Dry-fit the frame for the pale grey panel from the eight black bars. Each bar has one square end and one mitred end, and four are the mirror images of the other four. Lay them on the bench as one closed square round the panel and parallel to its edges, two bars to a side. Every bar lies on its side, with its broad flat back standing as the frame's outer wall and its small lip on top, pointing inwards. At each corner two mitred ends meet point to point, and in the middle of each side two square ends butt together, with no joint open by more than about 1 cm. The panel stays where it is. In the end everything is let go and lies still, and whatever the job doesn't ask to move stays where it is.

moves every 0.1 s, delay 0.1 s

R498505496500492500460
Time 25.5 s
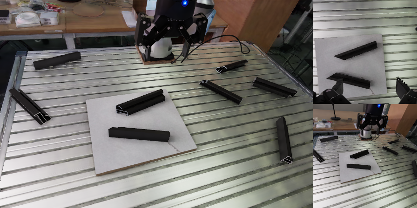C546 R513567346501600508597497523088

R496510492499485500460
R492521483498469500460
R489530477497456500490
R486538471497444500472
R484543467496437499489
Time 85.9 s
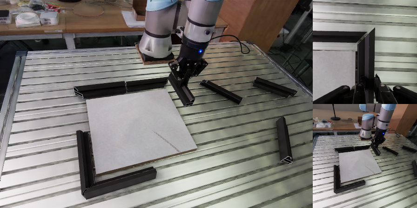C546 R535607373500600500594500533017

R501502501
hold
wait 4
R500509500
R500517500
R500524500
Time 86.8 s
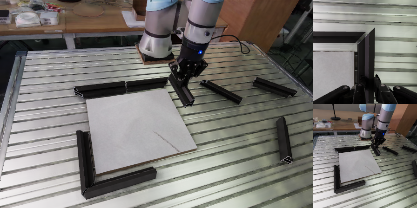C546 R535608373500600500595500532017

R500528500
R499526500
R498524501
R496518502
R494513502
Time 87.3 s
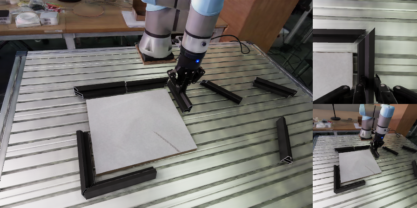C546 R535616373500600500595500533017

R494508502
R495504501
R497502500
hold
hold
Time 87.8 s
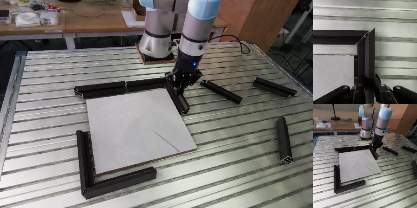C546 R534618374500600500595500533017

hold
R499500500500501500540
R500499500500501500540
R500486500500501500540
R500473500500500500540
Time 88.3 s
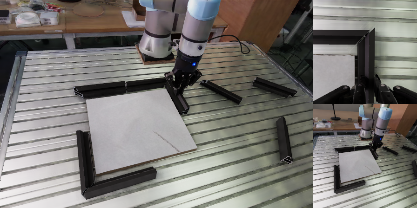C546 R534618374500600500595500532021

R512452504499496502534
R523435509498492505517
R546442518496485509500
R565454526494478512500
R579470531492473515500
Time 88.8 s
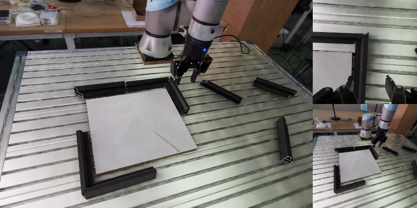C546 R539605376497600499593504538058

R588482535491470516500
R593489536489469516500
R596493537488468516500
R592495535487470514500
R587496533487471512500
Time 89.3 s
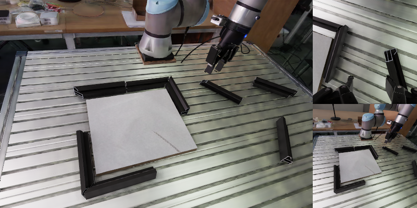C546 R564599386482597486575522562058

R571497528489477509500
R557498522491481507500
R538499515494488504500
R523499510496493503500
R513499505498496501500
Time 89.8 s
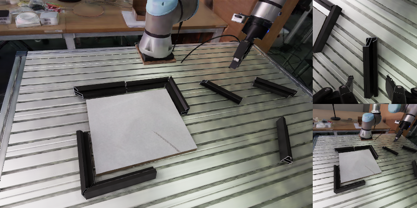C546 R584599393478593472556536574058

R507499503
R504499501
R502499501
hold
hold
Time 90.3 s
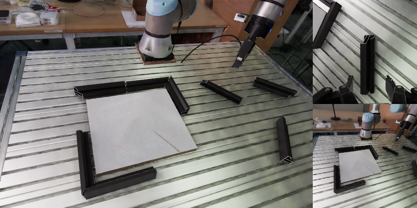C546 R586599394478593470554537575058

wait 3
R490509502
R480518505
R466538506
R456554506
R460559500
R467560495
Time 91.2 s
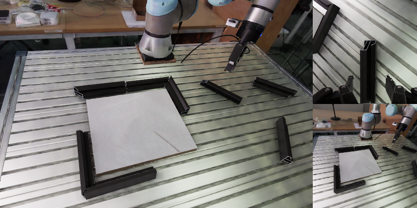C546 R580606395479593469554537575058

R477549493
R484539493
R490525495
R494516497
R496509499
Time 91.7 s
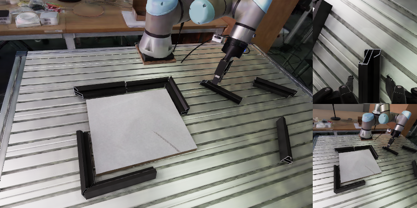C546 R573619393479593469554537575058

R498505500
R498503501
R499502501
hold
hold
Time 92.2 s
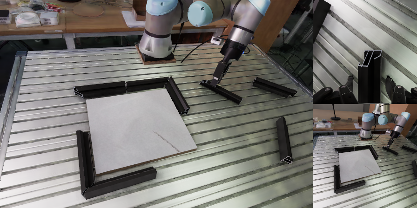C546 R573621393478593470554537575058

hold
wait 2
R500499500500499500460
R500499500500499500460
R500499500500499500460
hold
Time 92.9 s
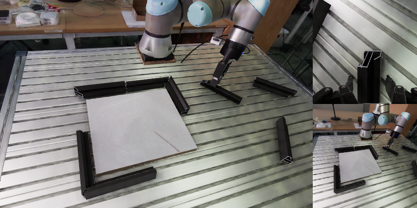C546 R572621393478593470554537576052

R500500500500500500460
R500500500500501500460
R500487500500501500460
R500475500500501500460
R499450496501505499490
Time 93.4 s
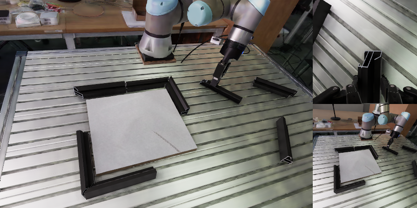C546 R572620393478593470554537576042

R498429492502509498490
R492435480506524494490
R487446470509537490490
R482465460511549486490
R479480454511557483490
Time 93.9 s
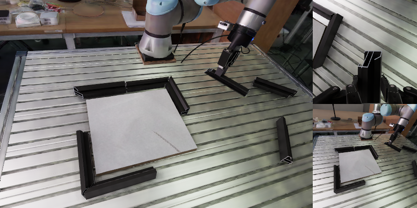C546 R571604389478595478567531567042

R478489449510561480490
R478494447508564478490
R478497445505565476490
R478498444502565476490
R478499443499565476490
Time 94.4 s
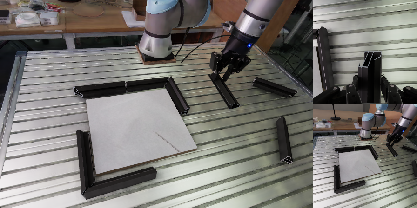C546 R565601374491600498599509515041

R478499442496565476490
R478499442492565477490
R477500442489565478490
R477500442486565480490
R476500442484565481490
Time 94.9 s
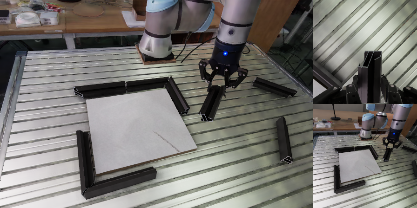C546 R559600357513599491585484449041

R476499442482565484490
R475499442480565486490
R475499443478564489490
R474499443476564492490
R477506448471558495490
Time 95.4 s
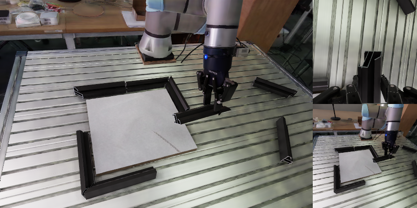C546 R552600339512592462531460414041

R479513454465553497490
R485522467461538499490
R491529479459525502490
R495533490466514503490
R498536497473507503490
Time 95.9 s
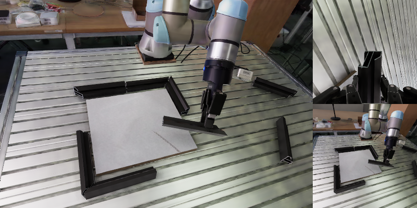C546 R546605325489574433490432427041

R499535501481503502490
R500532503489501501490
R500522503494501501490
R500514502
R500508501
